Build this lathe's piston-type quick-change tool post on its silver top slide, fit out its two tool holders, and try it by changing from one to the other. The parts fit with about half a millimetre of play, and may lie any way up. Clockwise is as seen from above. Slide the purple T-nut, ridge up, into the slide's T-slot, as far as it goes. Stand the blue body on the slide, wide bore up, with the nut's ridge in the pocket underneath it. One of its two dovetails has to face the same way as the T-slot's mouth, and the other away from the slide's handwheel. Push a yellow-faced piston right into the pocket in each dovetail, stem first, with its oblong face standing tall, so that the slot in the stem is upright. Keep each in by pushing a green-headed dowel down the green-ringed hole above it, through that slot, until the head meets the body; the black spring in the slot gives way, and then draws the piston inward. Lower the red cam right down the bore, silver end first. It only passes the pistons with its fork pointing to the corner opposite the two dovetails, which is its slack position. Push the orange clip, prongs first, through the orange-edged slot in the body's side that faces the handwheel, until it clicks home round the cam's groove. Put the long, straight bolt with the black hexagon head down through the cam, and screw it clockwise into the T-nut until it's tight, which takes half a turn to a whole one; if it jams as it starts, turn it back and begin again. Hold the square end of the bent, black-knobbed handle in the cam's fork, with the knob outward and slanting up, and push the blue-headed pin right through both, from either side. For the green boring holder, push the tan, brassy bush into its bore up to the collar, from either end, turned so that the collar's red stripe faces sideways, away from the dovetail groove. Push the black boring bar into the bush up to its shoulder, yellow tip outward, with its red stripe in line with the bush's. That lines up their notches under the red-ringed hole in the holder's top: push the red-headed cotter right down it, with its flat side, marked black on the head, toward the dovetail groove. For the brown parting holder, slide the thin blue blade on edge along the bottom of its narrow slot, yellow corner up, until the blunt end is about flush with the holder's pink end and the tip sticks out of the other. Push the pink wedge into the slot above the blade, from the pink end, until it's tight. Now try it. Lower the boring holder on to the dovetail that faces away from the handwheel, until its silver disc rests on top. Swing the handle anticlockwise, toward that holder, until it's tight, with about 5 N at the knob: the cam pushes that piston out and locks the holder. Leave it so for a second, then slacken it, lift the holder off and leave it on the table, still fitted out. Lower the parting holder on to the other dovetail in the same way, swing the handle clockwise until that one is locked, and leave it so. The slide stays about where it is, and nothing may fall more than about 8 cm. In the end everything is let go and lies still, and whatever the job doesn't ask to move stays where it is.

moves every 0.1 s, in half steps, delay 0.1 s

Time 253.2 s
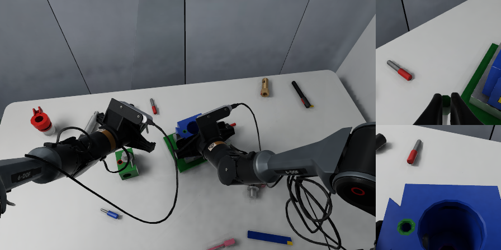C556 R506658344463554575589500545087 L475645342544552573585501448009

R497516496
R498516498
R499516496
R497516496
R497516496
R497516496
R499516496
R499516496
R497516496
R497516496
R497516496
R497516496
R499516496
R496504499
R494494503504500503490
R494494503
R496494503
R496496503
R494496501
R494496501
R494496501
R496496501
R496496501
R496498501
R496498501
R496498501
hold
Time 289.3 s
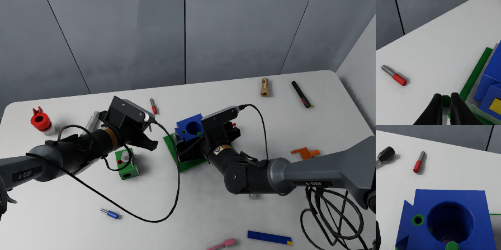C556 R508649337461551577589500545099 L478643342548551571583500444009

R528460439508494503500 L578470492500526500492
R525462447508494503500 L570478491498524500492
R531464446507494505500 L572484489498524502492
R535468448510494503500 L570494487497522504492
R535470450510494503500 L568498489497522506492
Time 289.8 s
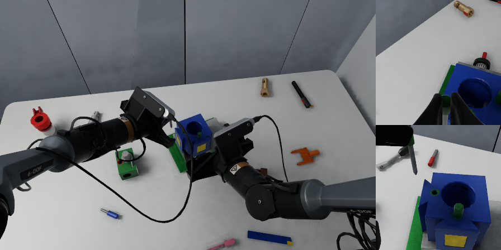C556 R513642324455548575586500551099 L493637341560550563572500431009

R522478471506498503500 L545504492497514504492
R521482479506498503500 L523506497497506504492
R521484481506498503500 L506508499
R523486479506498503500 L502508500
R518486482506498503500 L502506500
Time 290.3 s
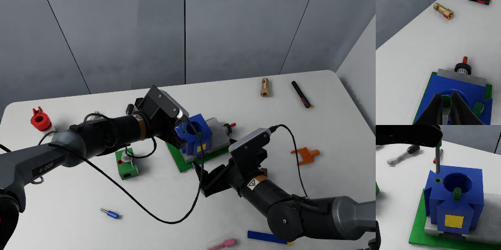C556 R518639316451546574584500555099 L500636340564551558567500426009

R516488488 L502506500
R513488492 L502506500
R513490492506500503500 L502504500
R513490492
R513490494
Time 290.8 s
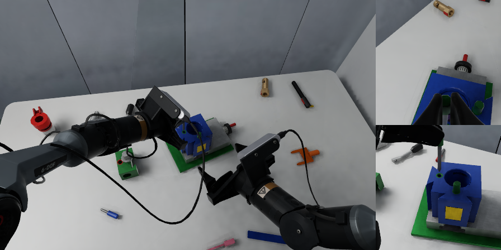C556 R521638312449544574582500557099 L500637340563552557567500426009

R508488497
R506490501
R503492504
R503494504
R501494506
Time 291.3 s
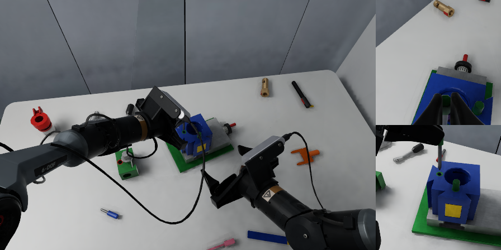C556 R522637311449544574582500557099 L500637340563552557567500426009

R501494506
R501496504
hold
hold
hold
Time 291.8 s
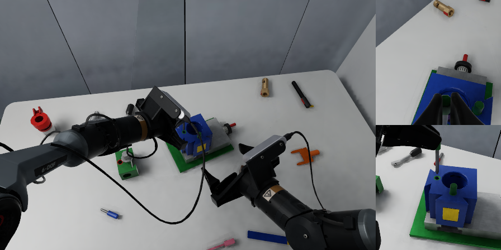C556 R522636312449542575583499556099 L500637340563552557567500426009

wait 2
L500502500
L500504500
L500506500
L500506500
L500506498
L502506498
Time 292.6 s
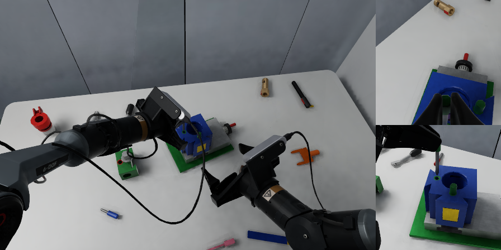C556 R522636312449542575583499556099 L500638340563552557567501426009

L501506496
L501504496
L501504496
L501504496
L501504496
L501504496
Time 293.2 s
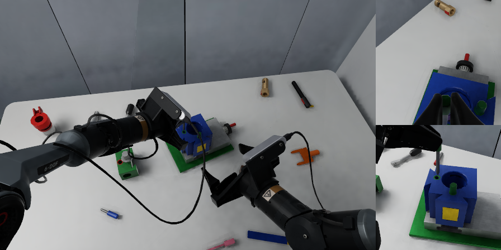C556 R522636312449542575583499556099 L500639340563552558567501426009

L501502496
hold
hold
hold
hold
L500502498
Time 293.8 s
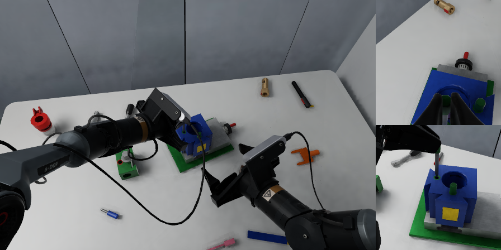C556 R522636312449542575583499556099 L500639340563552557567501426009

L500504498
L500506500
L500508500
L500510500
L500510500
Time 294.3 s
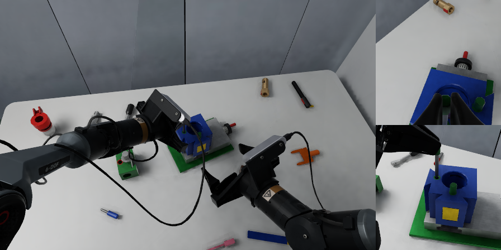C556 R522636312449542575583499556099 L500640340563552557567500426009

L502506500
hold
hold
hold
L500506500
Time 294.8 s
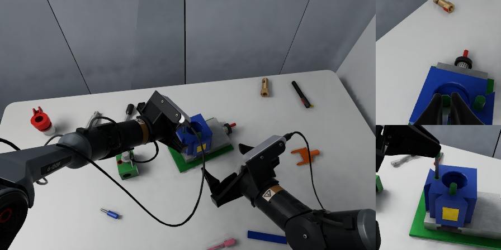C556 R522636312449542575583499556099 L500641340563552557567500426009

L500510502
L500520502
L498528502
L498532502
L498534502
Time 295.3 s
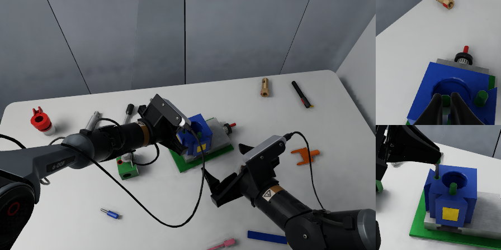C556 R522636312449542575583499556099 L500644340563552557567500426009

L498534502
L498532502
L498522502
L498514502
L498510502
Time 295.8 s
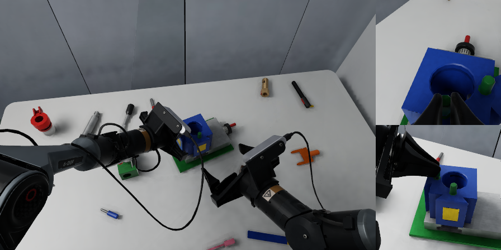C556 R522636312449542575583499556099 L500651340563553557567501425009

L498508502
L498506502
L496510501
L494514499498500502492
L494514499
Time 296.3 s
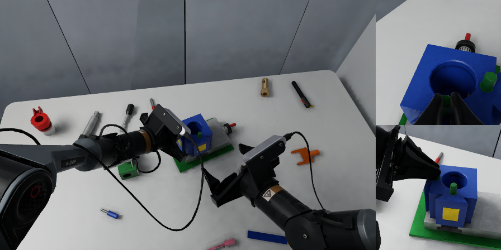C556 R522636312449542575583499556099 L500652340563552557567501425009

L492518497496498503492
L491524495495498505492
L491524495495498505492
L491524495495498505492
L491524495493498505492
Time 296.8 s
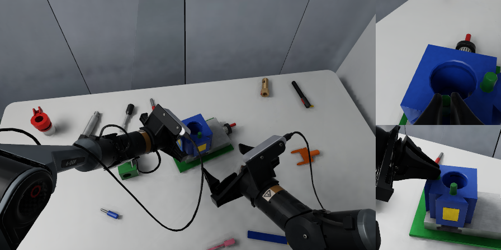C556 R522636312449542575583499556099 L500652340563552557567501426009

L491524495493500505492
L491524495493500505492
L491524495495500505492
L490522497495498505492
L492520497495500505492
L493520495495500505492
L493518495495500505492
L495516495496500503492
L495516495
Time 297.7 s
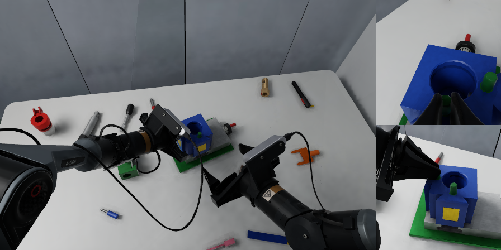C556 R522636312449542575583499556099 L500652340564552557567500426009

L495516495
L497516496
L497516496
L495516495
L495516495
L495516495
L495516495
L495516495
L498504498498500502492
L500494500500500498492
L500496500500500500514
L500498500500500500512
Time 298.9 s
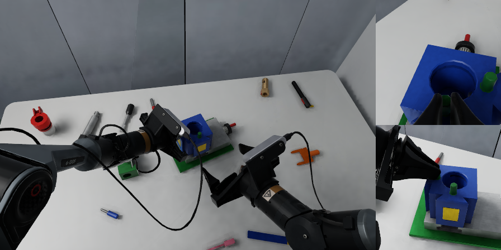C556 R522636312449542575583499556099 L500652340564552557566500425010

L498500500500500500509
L501484504
L501484504
L504484503
L496480497
L491476493
L476466481
L465454473
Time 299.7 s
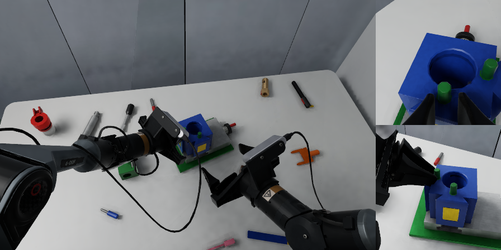C556 R522636312449542575583499556099 L498654338563554556566500425020

L476456481504500497500
L493458495507500495500
L503462506509500493500
L505466509509500493500
L505468509509500493500
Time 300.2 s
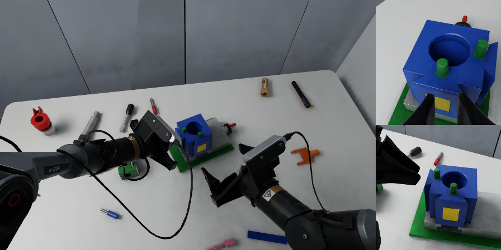C556 R522636312449542575583499556099 L494653334562556555566499425020

L505466509509500493500
L505470507507500493500
L505478507505500495500
L503488504
L501494504
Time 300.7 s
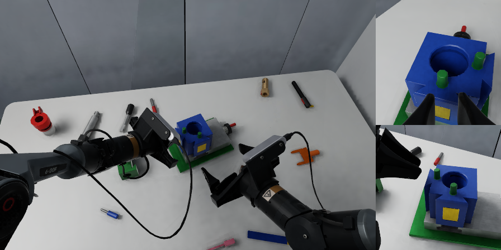C556 R522636312449542575583499556099 L495649334564553556566500425020

L501496504
L502496502
L500498502
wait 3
L477502521499490504540
L454502540499480506540
L434506556499472510540
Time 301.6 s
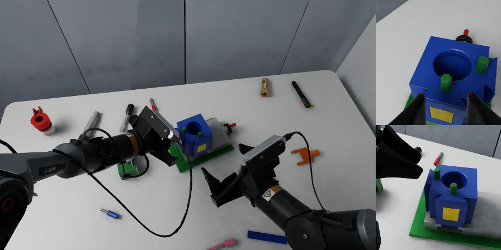C556 R522636312449542575583499556099 L494648336563552558568500426044

L424512558496468512521
L418514556494466511509
L419518550494466511500
L415520545492466511500
L414522541490468511500
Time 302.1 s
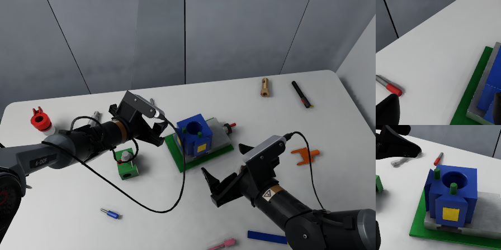C556 R522636312449542575583499556099 L480647348546554570582504443074

L414522539490468511500
L413522535489468509500
L411522531489466509500
L412522527489468507500
L410522522487468506500
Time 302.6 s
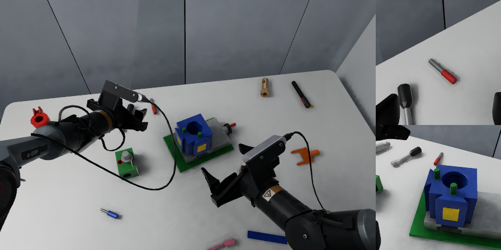C556 R522636312449542575583499556099 L463647356528558576592507462074

L409522518485468506500
L411520514485468506500
L410522510485468504500
L408522506484466502500
L413522503484468502500
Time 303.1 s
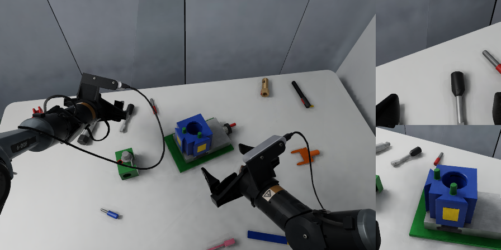C556 R522636312449542575583499556099 L446648361509563577598508481074

L411522498484468502500
L410524494482466500500
L418524491484468498500
L415524487482466498500
L413524484480466495500
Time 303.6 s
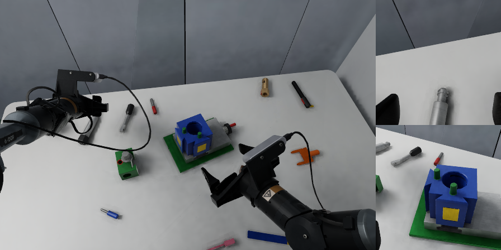C556 R522636312449542575583499556099 L429649362493568573600508501074

L423522484482470496500
L423524476480470495500
L421524471479468491500
L433524473481474493500
L437524470479474491500
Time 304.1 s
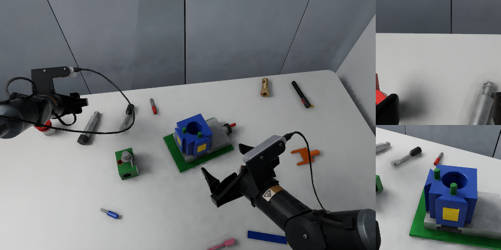C556 R522636312449542575583499556099 L413650359481575564597505523074

L444524468481476491500
L448522469481476489500
L461520475485482492500
L469520476485486492500
L475520476487488492500
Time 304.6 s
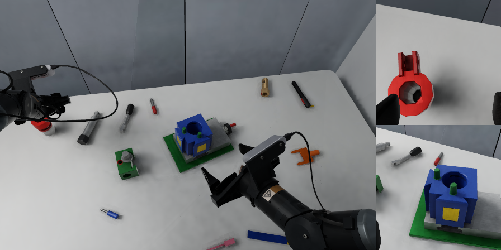C556 R522636312449542575583499556099 L402651355476581554592502538074

L477518477487490494500
L481518479489490494500
L484518482489492494500
L484518482489492494500
L484518482489492494500
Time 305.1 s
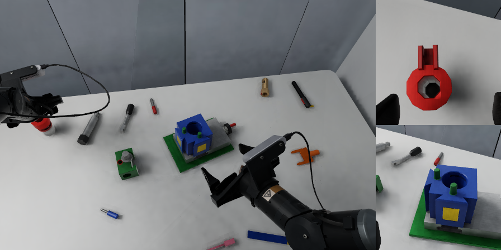C556 R522636312449542575583499556099 L398651353476583549590500544074

L485518480489492494500
L490518483491494495500
L496516487492498497500
L499516490492500499500
L501516490492500499500
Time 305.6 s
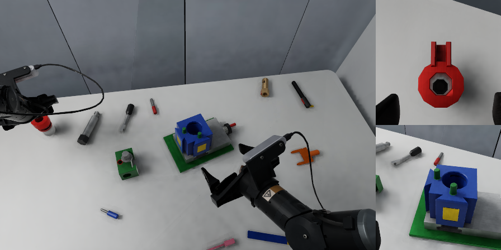C556 R522636312449542575583499556099 L396652352476585547588499548074

L501516490492500499500
L501516490492500499500
L501512492
L501506496
hold
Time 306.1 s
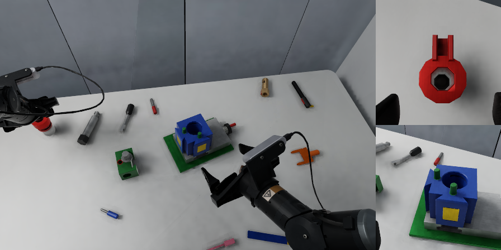C556 R522636312449542575583499556099 L396653351476587544588499548074

hold
hold
hold
L495518509500502500494
L490532517502502500494
L489540521
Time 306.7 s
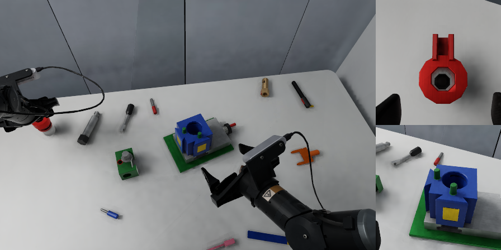C556 R522636312449542575583499556099 L396655351477587543588500548071

L487532520
L489522521504500501493
L489516519504500501493
L490512517
L490510515
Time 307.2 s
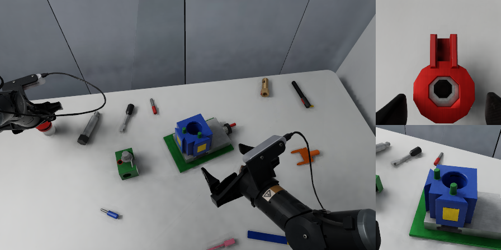C556 R522636312449542575583499556099 L394662353477588542588500547063

L490508515
L492508515
L494504513
L494502511
L495502509
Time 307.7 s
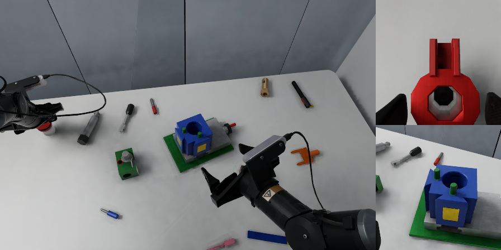C556 R522636312449542575583499556099 L394665355477588542588500547062

L495500507
L495498507
L495496507506500501460
L495494505506500501460
L495494505506500501460
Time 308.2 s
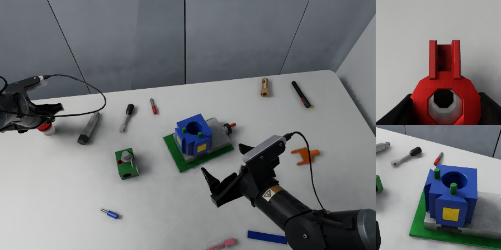C556 R522636312449542575583499556099 L393666355477588543588500547048

L497496506504500501460
L497496504504500501460
L499496504502500500460
L500496502
L500496502
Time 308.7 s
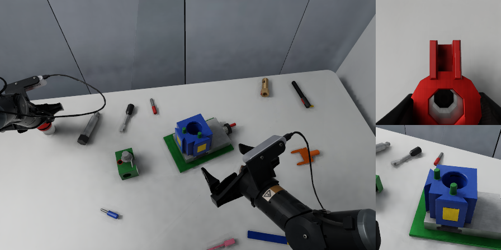C556 R522636312449542575583499556099 L393666356477587544588500547048

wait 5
L500488502
L500480500
L500458500
L500438498
L500446500
L500466500
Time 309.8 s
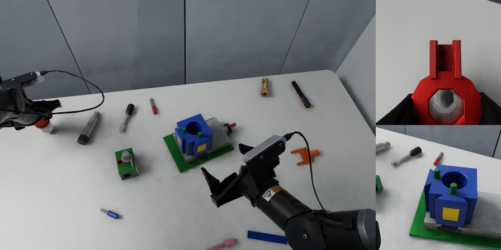C556 R522636312449542575583499556099 L393661356477587544589500546048

L498486498
L500494498
L498494498
L498494498
L498494498
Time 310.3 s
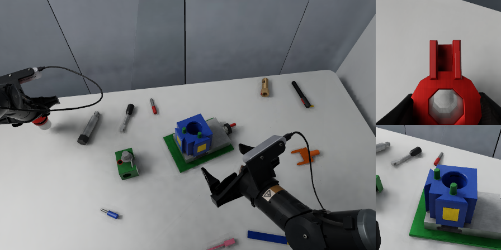C556 R522636312449542575583499556099 L393658356477587544589500547048

L500494500
L500494502
L500496502
hold
hold
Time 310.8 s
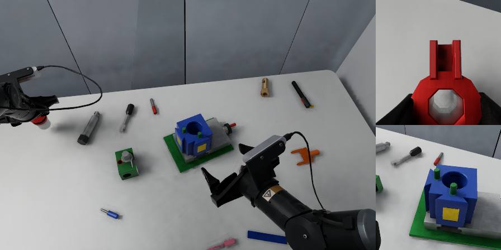C556 R522636312449542575583499556099 L393658356477587544588500547048

hold
L531468508502506500490
L562436518502512500490
L584434523502516500490
L597450527502518500490
L596470523498518500490
L567488513496512499490
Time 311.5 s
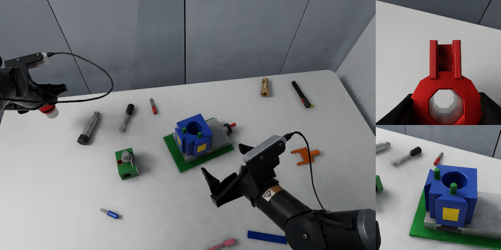C556 R522636312449542575583499556099 L404647360480586547592500539048

L567490511498512500490
L573488512498514500490
L583486513498516500490
L569488511500514500490
L570488507500514500490
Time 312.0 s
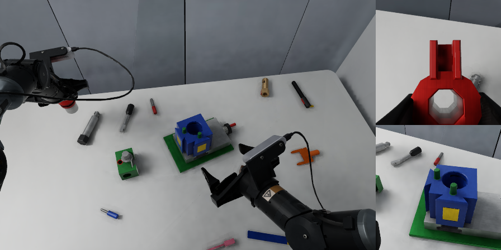C556 R522636312449542575583499556099 L419645362486587547595500530048

L576488506500514500490
L586488505498516500490
L570492505498512500490
L570490503498514502490
L575490500500514502490
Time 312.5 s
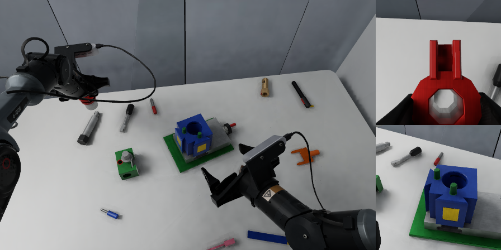C556 R522636312449542575583499556099 L433642363491587548598499520048

L585488497500516502490
L569492499500512502490
L569490497498512502490
L571488493498514502490
L582488491498516502490
